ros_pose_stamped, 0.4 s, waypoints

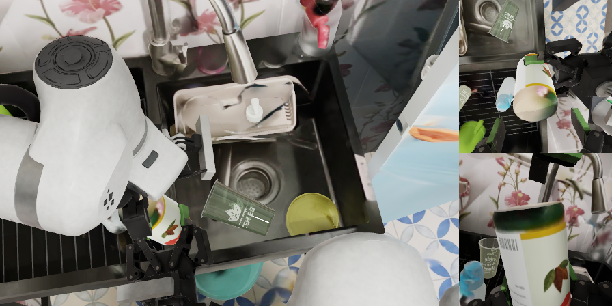R 329 54 348, 100 0 1, -1 -94 34, 68. L 324 77 459, -7 -1 -100, -100 -6 7, 88. Camera 70 -13 1226, 37 -6 -93, -17 -99 0
right_pose: {position: {x: 0.3290, y: 0.0540, z: 0.3479}, orientation: {x: 0.692, y: 0.121, z: 0.701, w: 0.125}}
right_gripper: {position: 0.0681}
left_pose: {position: {x: 0.3238, y: 0.0767, z: 0.4588}, orientation: {x: 0.727, y: -0.685, z: -0.024, w: 0.028}}
left_gripper: {position: 0.0876}

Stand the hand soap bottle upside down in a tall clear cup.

right_pose: {position: {x: 0.3291, y: 0.0540, z: 0.3479}, orientation: {x: 0.692, y: 0.121, z: 0.701, w: 0.125}}
right_gripper: {position: 0.0283}
left_pose: {position: {x: 0.3231, y: 0.0767, z: 0.4163}, orientation: {x: 0.724, y: -0.688, z: -0.030, w: 0.036}}
left_gripper: {position: 0.0835}
